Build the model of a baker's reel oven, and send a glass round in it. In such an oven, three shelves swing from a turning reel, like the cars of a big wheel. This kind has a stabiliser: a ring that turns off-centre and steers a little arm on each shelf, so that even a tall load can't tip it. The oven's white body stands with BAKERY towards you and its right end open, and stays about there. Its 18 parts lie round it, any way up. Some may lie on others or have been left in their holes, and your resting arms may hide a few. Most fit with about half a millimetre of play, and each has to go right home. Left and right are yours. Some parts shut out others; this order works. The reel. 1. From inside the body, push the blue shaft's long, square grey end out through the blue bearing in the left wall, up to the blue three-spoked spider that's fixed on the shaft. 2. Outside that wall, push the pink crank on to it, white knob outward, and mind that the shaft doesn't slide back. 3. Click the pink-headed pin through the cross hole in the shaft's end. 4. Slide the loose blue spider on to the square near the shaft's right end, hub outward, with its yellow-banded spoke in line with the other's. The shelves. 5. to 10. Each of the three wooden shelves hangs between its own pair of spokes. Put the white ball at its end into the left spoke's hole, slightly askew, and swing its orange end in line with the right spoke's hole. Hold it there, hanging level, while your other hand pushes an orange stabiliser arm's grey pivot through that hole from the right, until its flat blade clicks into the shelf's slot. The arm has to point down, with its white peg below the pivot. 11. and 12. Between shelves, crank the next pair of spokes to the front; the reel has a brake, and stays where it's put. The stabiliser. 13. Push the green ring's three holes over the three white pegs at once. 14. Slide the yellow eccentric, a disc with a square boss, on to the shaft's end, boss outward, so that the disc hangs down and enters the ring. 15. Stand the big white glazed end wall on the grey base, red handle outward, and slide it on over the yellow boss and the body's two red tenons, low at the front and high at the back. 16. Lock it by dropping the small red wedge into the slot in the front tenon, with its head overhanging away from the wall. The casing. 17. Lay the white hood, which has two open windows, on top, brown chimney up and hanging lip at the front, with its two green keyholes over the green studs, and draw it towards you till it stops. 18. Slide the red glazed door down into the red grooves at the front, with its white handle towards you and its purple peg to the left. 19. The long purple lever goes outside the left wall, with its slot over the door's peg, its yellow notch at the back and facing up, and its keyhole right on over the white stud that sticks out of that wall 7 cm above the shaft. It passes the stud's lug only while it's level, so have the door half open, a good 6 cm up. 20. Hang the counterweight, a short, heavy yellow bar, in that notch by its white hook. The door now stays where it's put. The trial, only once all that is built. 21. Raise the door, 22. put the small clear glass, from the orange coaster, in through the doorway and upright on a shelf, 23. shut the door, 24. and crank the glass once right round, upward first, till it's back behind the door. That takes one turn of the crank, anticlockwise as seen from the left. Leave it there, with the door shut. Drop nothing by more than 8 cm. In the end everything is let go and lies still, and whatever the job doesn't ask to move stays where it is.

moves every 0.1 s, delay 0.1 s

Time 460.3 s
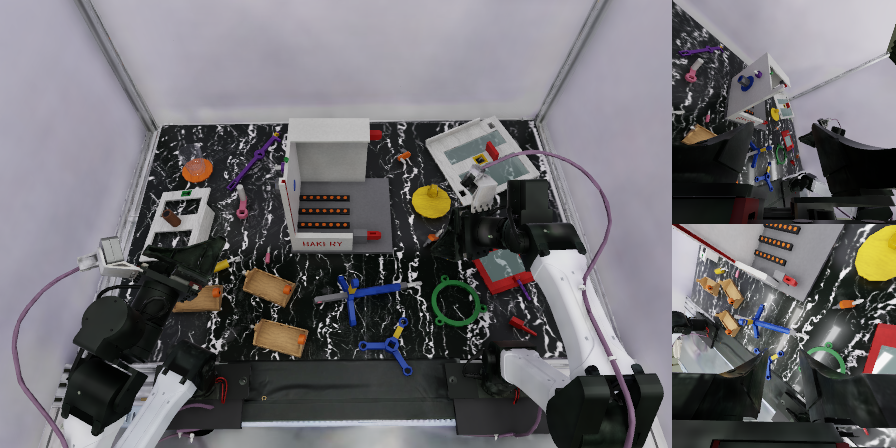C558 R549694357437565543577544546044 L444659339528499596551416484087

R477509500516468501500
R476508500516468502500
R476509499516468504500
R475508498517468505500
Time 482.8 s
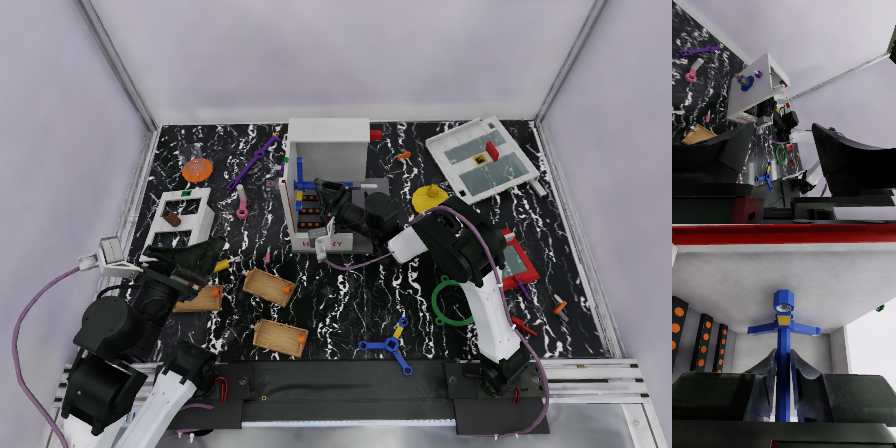C558 R484707404413501549499400501019 L444659339528499596551416484087

R484500496
R485500496
R485500495
R487500495
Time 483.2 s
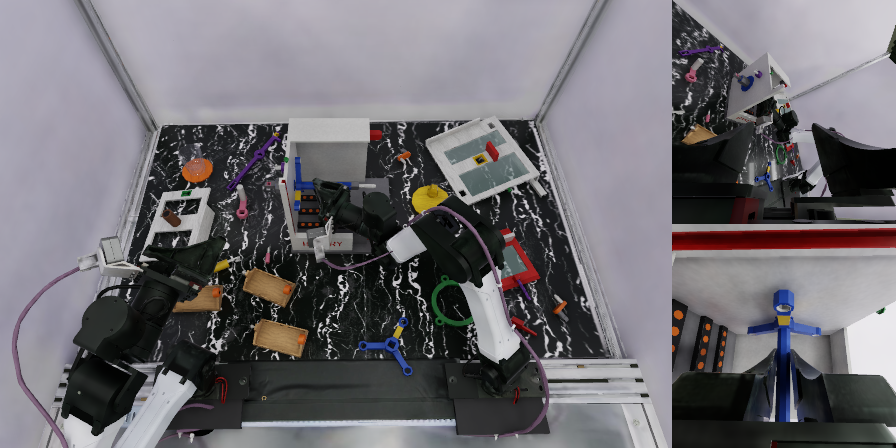C558 R483707405413502549499400501019 L444659339528499596551416484087

R488501495
R488500496
R489500496
R489500496
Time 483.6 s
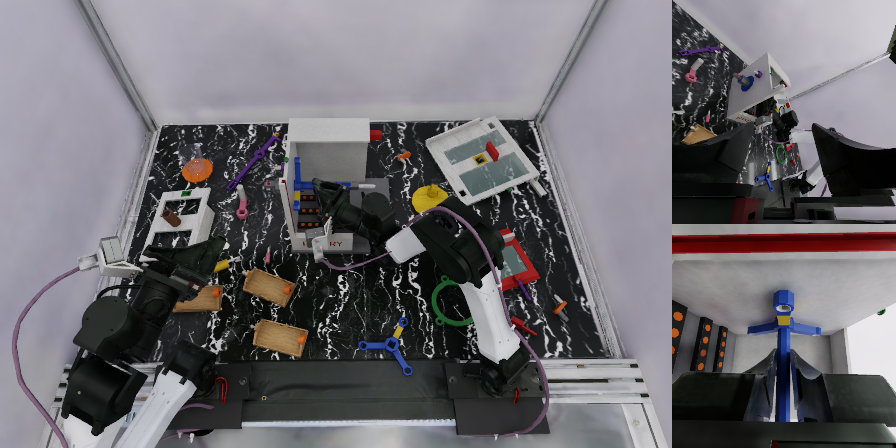C558 R483707404413502550499400501019 L444659339528499596551416484087

R489500496
R489500496
R489500496
R490500496
R490500496
R490500496
R490500496
R490500496
R490500496
R490500496 L503503514497499507468
R490500496 L505507529493497515468
R490500496 L506511542490497521476
R490500496 L505509546491497523500
